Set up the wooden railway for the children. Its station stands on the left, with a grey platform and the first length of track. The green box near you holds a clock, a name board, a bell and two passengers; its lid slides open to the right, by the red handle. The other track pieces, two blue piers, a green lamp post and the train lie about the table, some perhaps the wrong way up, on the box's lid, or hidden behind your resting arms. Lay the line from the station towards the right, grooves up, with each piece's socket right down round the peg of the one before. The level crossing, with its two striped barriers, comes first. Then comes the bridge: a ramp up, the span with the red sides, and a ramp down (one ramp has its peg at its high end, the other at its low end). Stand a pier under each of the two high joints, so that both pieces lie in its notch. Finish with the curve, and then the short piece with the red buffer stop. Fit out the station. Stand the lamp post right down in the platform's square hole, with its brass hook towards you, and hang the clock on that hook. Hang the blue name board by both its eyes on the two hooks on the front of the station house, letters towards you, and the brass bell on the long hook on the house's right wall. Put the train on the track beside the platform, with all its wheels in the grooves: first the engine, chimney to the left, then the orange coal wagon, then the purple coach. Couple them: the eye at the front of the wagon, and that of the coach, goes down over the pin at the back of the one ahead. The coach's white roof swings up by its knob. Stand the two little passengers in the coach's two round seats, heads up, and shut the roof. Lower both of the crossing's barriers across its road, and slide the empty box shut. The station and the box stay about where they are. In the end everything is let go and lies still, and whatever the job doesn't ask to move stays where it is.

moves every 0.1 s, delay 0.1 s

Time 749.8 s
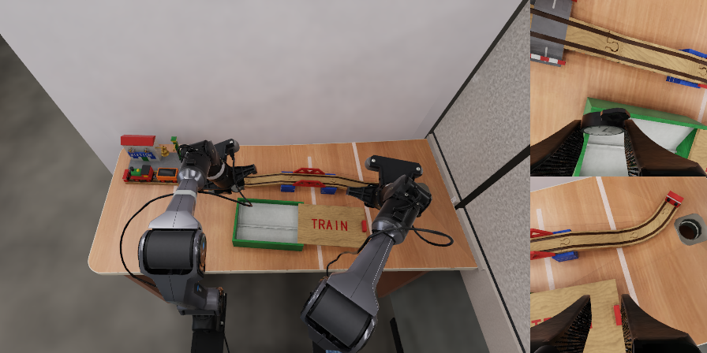C560 R572680340509588546598501478024 L479700357527595517593469521033

L442492532523501500500
L442492533523501500500
L442495533522501500500
L442499533522500500500
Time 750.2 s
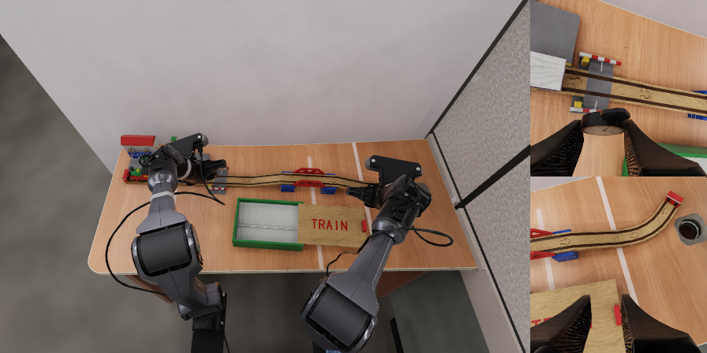C560 R572680340509588546598501478024 L459699367529588539593464512033

L441500534523500500500
L443509534524499501500
L445517533525499501500
L459519532520499501500
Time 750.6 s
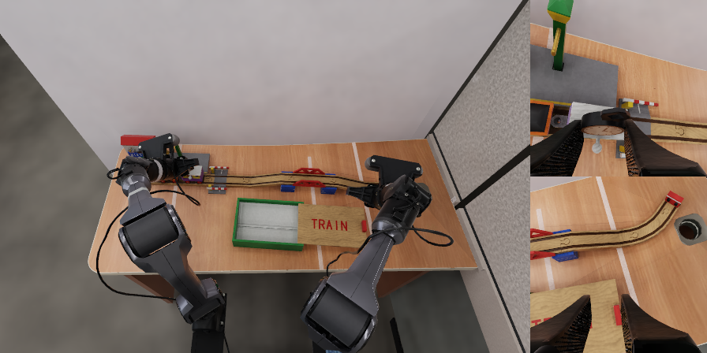C560 R572680340509588546598501478024 L441703377530576558592461504033

L472517530515500501500
L485507522509500501500
L494498513506500501500
L497493507503499501500
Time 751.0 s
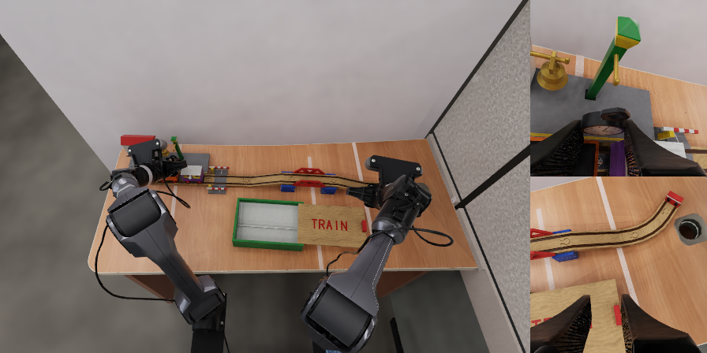C560 R572680340509588546598501478024 L432710384529568568592461499033

L498493505
L498493504
L498493504
L499494504
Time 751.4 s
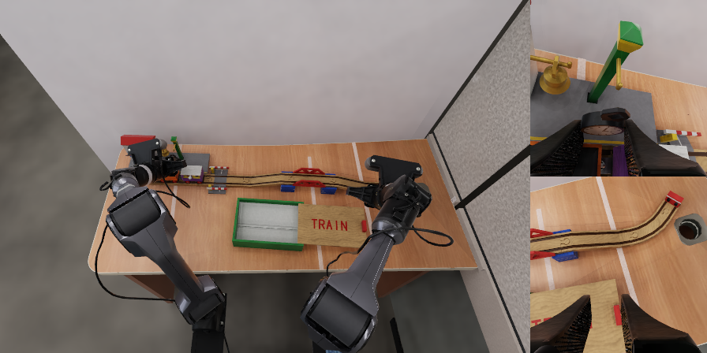C560 R572680340509588546598501478024 L431710385528567568593462499033

L500495503
L500496502
L501497501
L501498501
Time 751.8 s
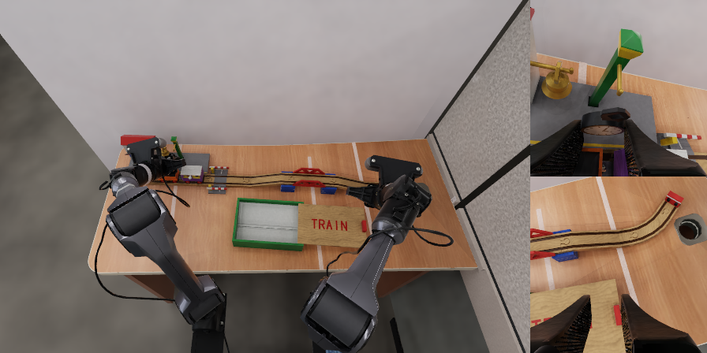C560 R572680340509588546598501478024 L431709385528567569593462499033

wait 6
L501500501501501499500
L501501503502501498500
L502501505502501498500
L503502506501502498500
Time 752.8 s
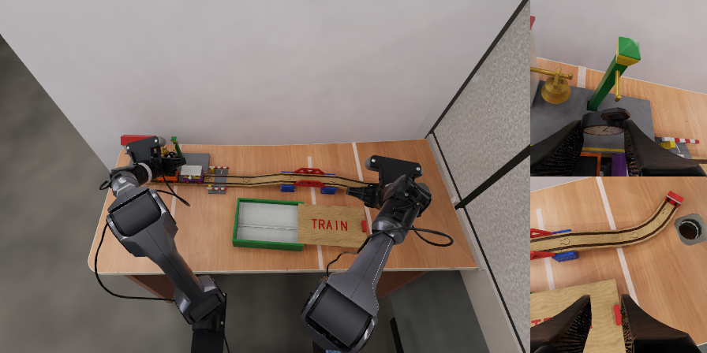C560 R572680340509588546598501478024 L431708386528565571592462499033

L504504503500502498500
L504505501499502498500
L504505499499502498500
L504505499499502498500
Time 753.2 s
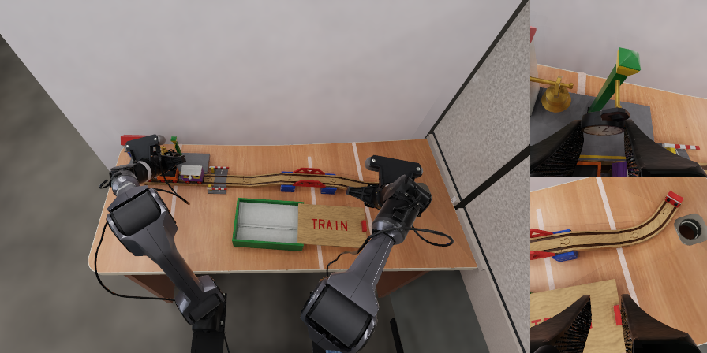C560 R572680340509588546598501478024 L430708388528564571592462499033

L504506499499502498500
L504506499499502498500
L504504499
L503502499
hold
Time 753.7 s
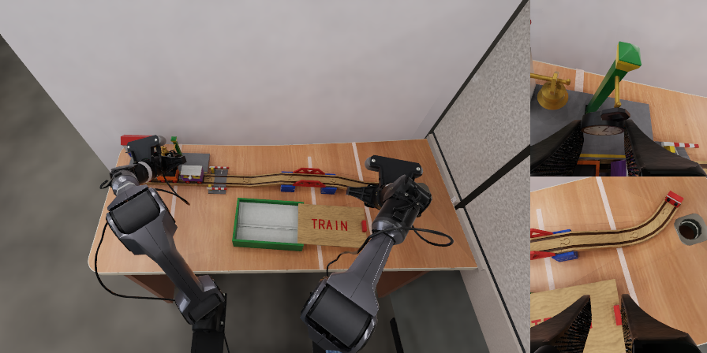C560 R572680340509588546598501478024 L431709388529564571592460498033

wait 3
L500501500
L500502501
L500502501
hold
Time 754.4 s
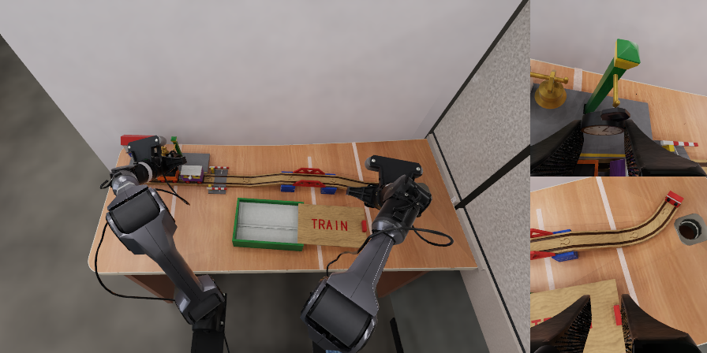C560 R572680340509588546598501478024 L432709388530564570592460498033

L500500503
L500499505
L499499506
L499499507
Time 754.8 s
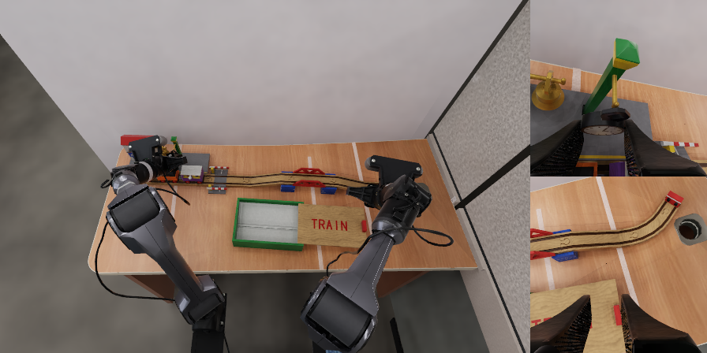C560 R572680340509588546598501478024 L432710388530564570592460497033

L498499507
L499500507
L499501506
L498503506
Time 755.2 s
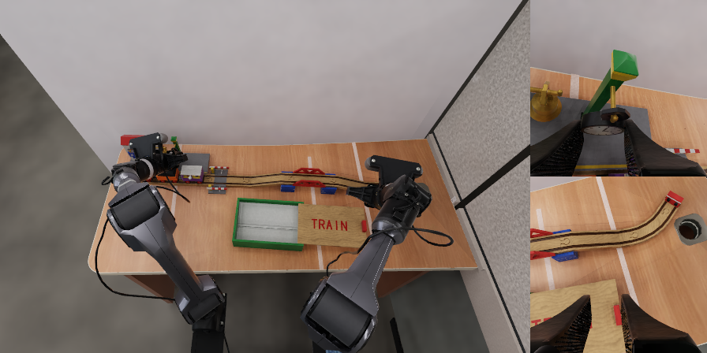C560 R572680340509588546598501478024 L432709391531564570592460496033

L497503504
L497502502
L497501501
L496500501
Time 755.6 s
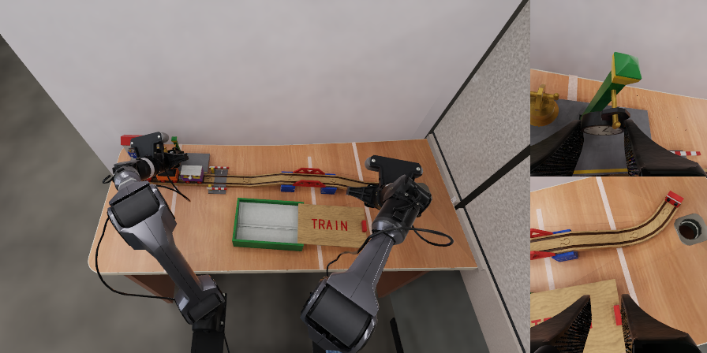C560 R572680340509588546598501478024 L433710391532564570591460496033

L496500501
L496500501
L497500501
L497500501
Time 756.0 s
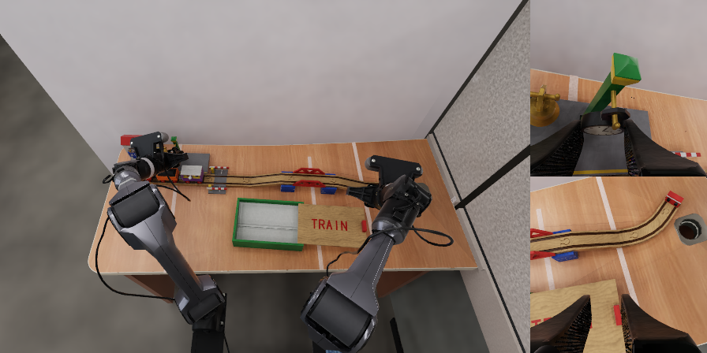C560 R572680340509588546598501478024 L432710392531564570591460497033

hold
hold
hold
hold
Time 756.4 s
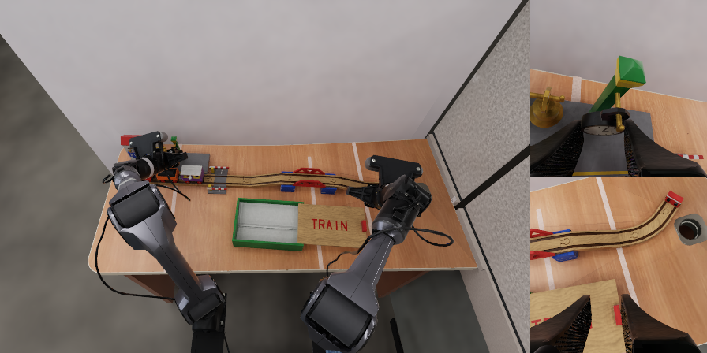C560 R572680340509588546598501478024 L432710392530564571592460498033

hold
R500514494494497501500 L500501499500500500514
R500527488488494502500 L501501499500500500512
R500543481481491503500 L497494492500500500507
R499555474476489504500 L494488485
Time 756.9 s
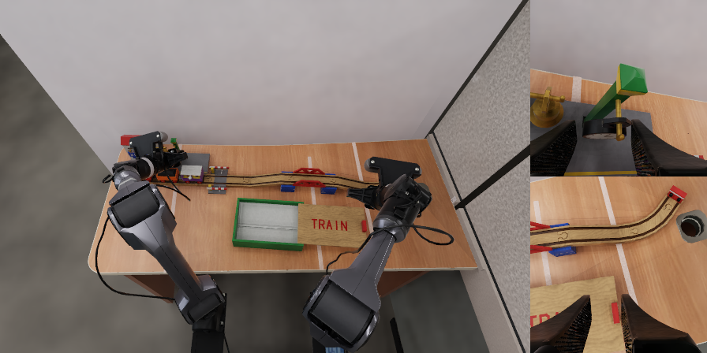C560 R573684339508591541598500482024 L432710392530564571592460498044

R498555476478490504500 L492482478
R497551481482491504500 L492477473
R498532489490495502500 L496483480
R499517495496497501500 L500491488
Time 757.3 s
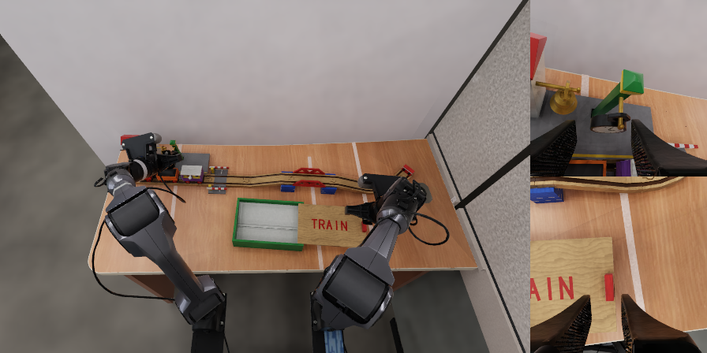C560 R573700332501598520600501491024 L428705387528565571592461498044

R499506498 L503496493
R498504499 L505498495
R497504498 L504497495
R497504498 L504497495
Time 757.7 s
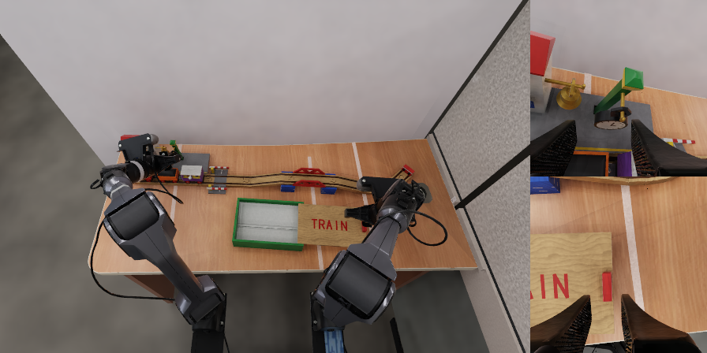C560 R573701332501598519600501492024 L428704385529565571592461498044

R497504498 L503497497
R498503499 L502498498
hold
hold
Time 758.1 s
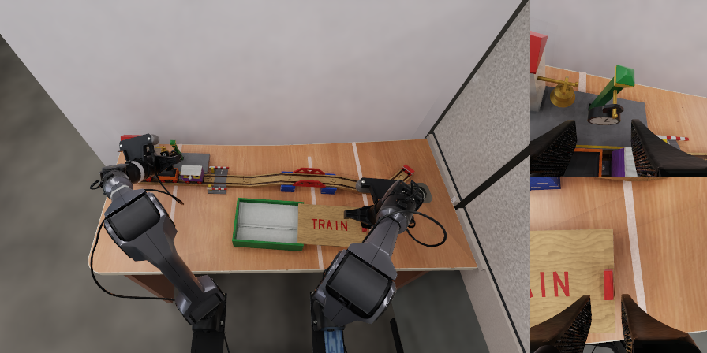C560 R573702331500598518600501493024 L429703385530564571592460497044

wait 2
R499514503
R499528506
R499532507
R500529507
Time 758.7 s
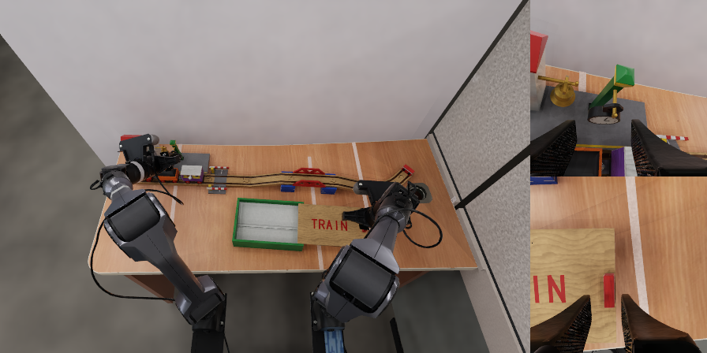C560 R572708332500599517600501494024 L429703384530564571592460497044

R500517506
R500507505
R500501503
R500500502
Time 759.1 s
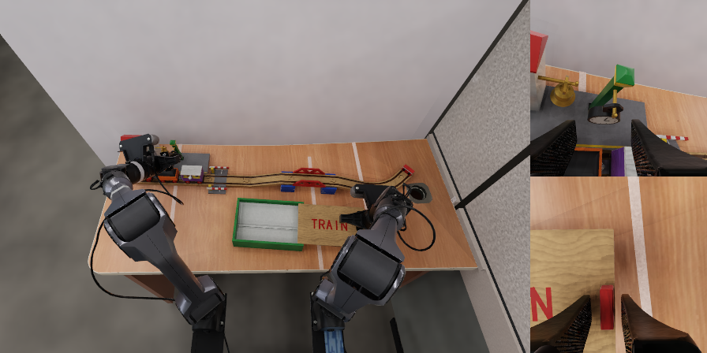C560 R573714333500599517600501494024 L429703384530564571592460497044

R492500503500500500493
R485500503500500500493
R470500503
R460500501
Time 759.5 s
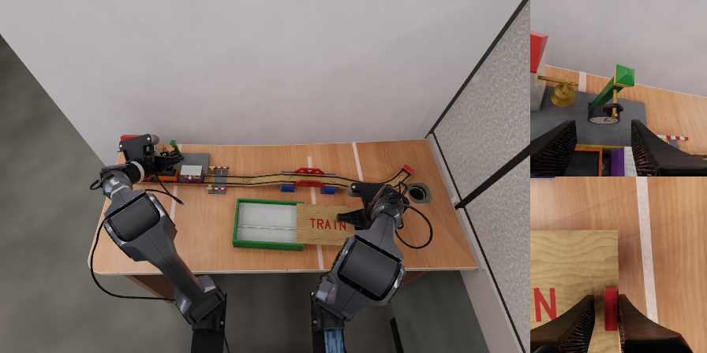C560 R570714334500599517600501496018 L429703384530564571592460497044

R453500501
R451500501
R450500501
R450500501
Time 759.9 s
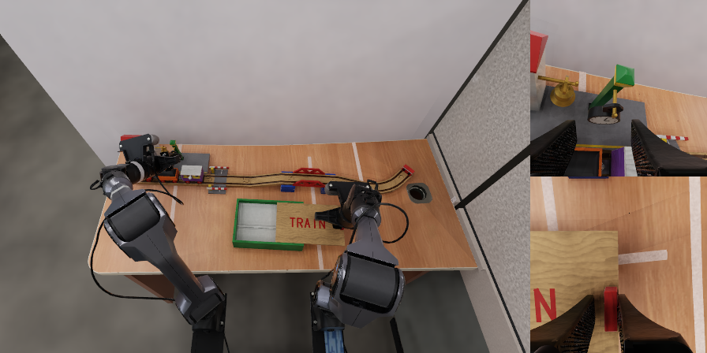C560 R554714335500599516600501496018 L429703384530564571592460497044

R450500501
R451499501501503500500
R457499501501503500500
R463500501
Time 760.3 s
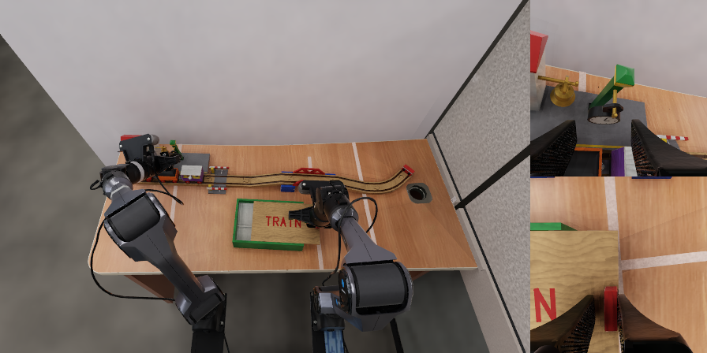C560 R537714336500599517600501496018 L429703384530564571592460497044

R473500501
R479499501
R489500501
R496500500
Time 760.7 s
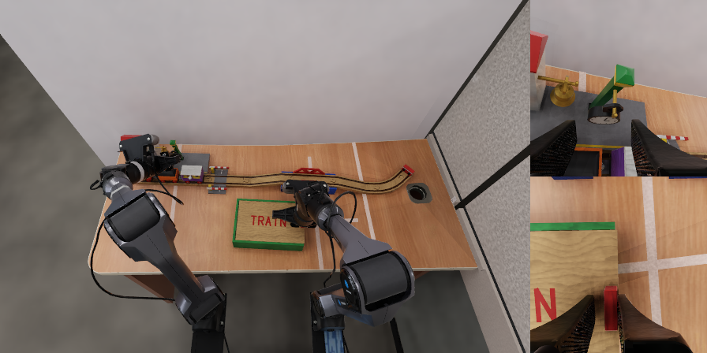C560 R528714336500598518600501495018 L429703384530564571592460497044

hold
hold
hold
hold
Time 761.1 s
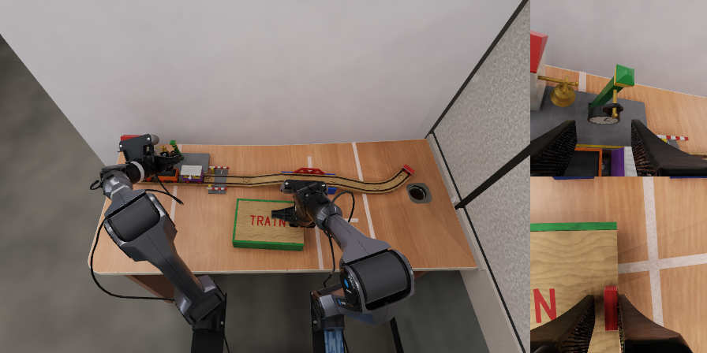C560 R528714336501598518600500495018 L429703384530564571592460497044

hold
hold
hold
hold
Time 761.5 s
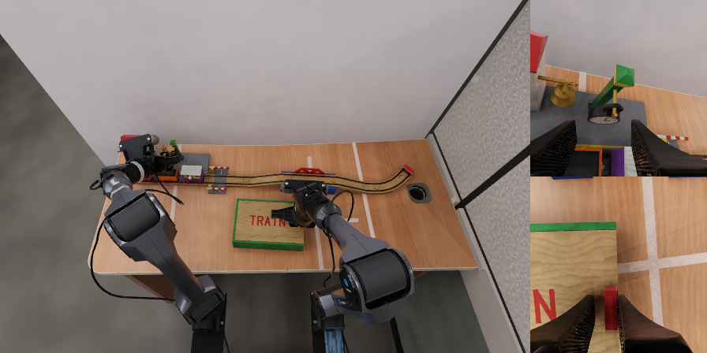C560 R528714336502598517600499494018 L429703384530564571592460497044

R501487498500500501504 L496491483502500505500
R502475496 L492482467503499510500
R511462490506499504500 L487472451505499516500
R519454486513498506500 L485468444506499519500
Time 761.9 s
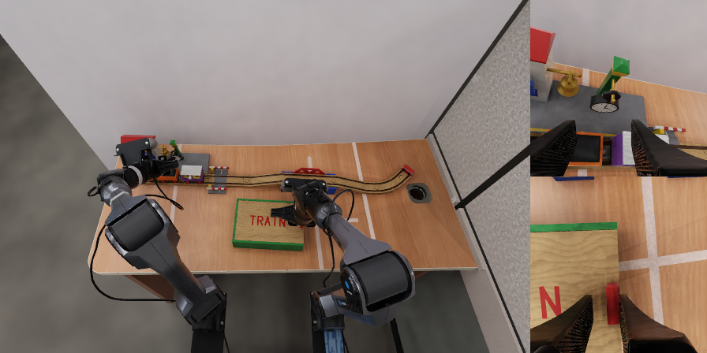C560 R527710335500599517600501493021 L428699378526564572594465498044

R528447481520497507500 L485467440507499521500
R533446477523498506500 L486467439507499521500
R535444473526500501500 L488469443506500519500
R534444472528502496500 L489471448505500518500
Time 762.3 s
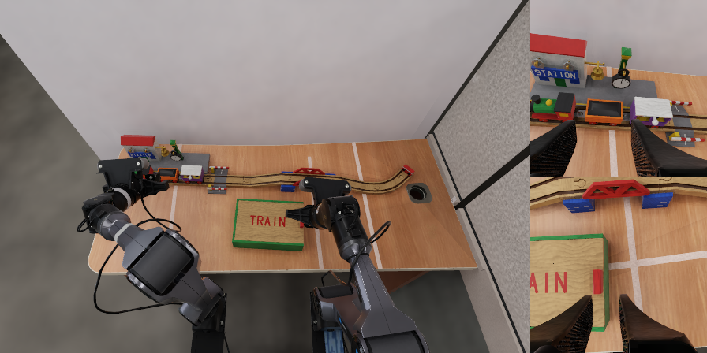C560 R535693331492592539599511495021 L422687358509562578599487499044

R531449474527505491500 L494482467503501511500
R529452477526507488500 L499492485501502506500
R519467485518505491500 L501499496
R510482491510501494500
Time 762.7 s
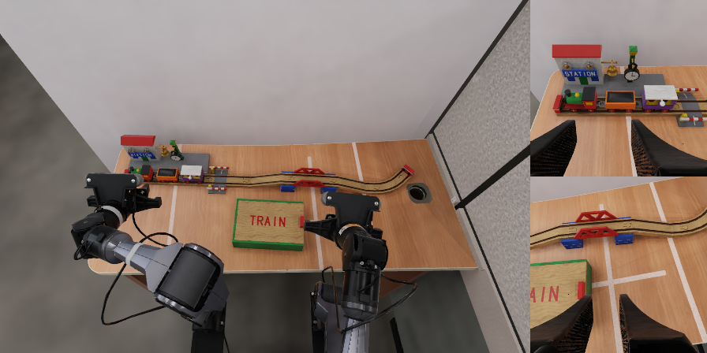C560 R545677323502577564599506490021 L419681347501560580600499499044

R503492495504498497500
R501495497502498498500
R500495497502498498500
R500496498502498498500
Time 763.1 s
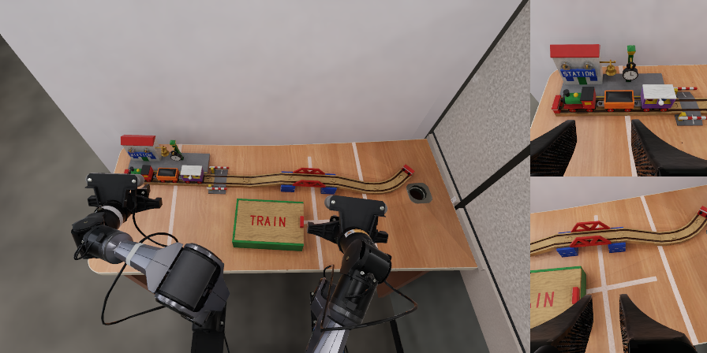C560 R547674322504574567599504489021 L420681347502560580600499498045

R500497498
R500497499
hold
hold
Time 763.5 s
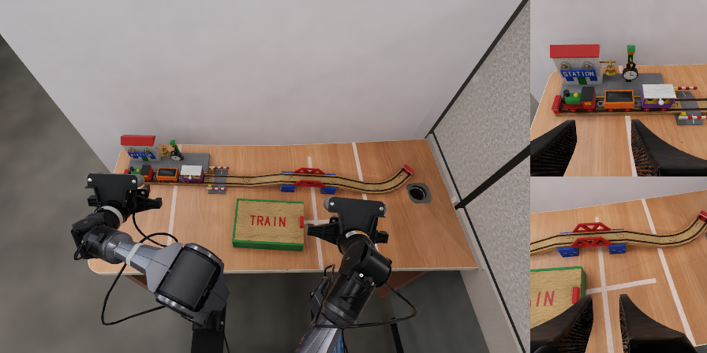C560 R546674322504573568600503491021 L420681347502560580600500498045

hold
hold
hold
hold
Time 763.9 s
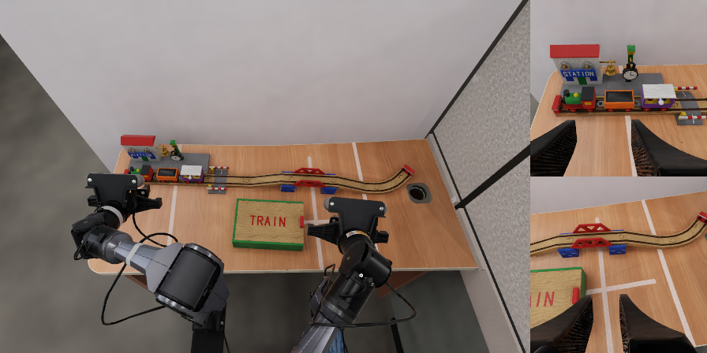C560 R547673322504573568600503491021 L420681347502560580600500498045

hold
hold
hold
hold
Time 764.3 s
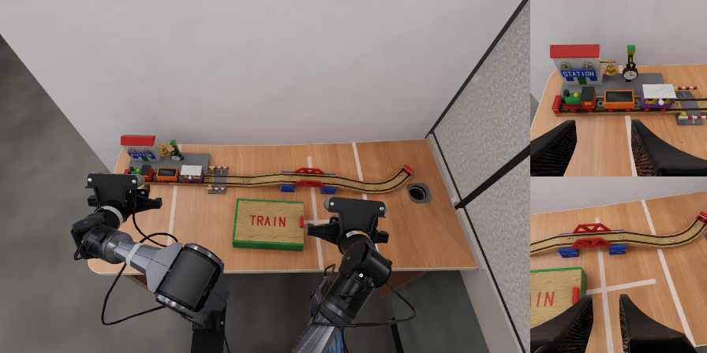C560 R547673322504573568600503491021 L420681347502560580600500498045

hold
hold
hold
hold
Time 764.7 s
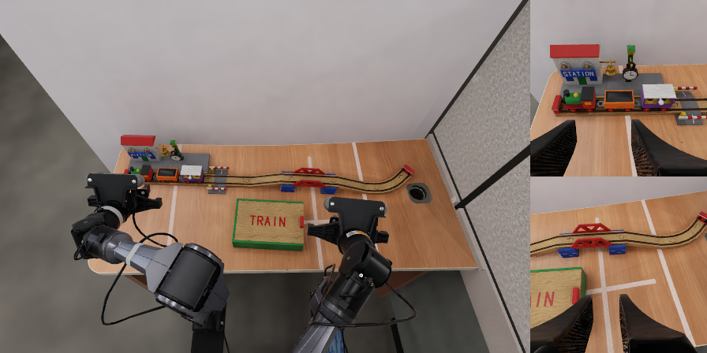C560 R547673322504573568600503491021 L420681347502560580600500498045

hold
hold
hold
hold
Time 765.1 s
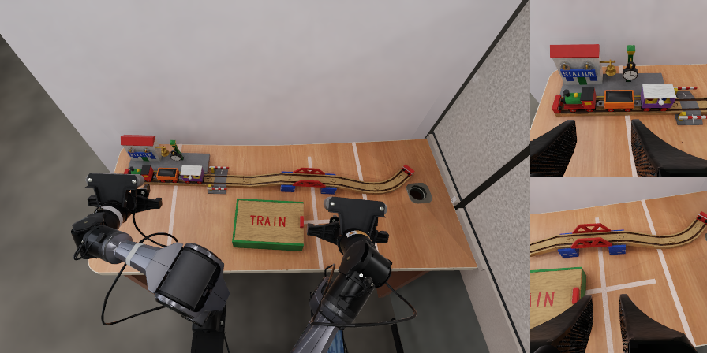C560 R547673322504573568600503491021 L420681347502560580600500498045

done
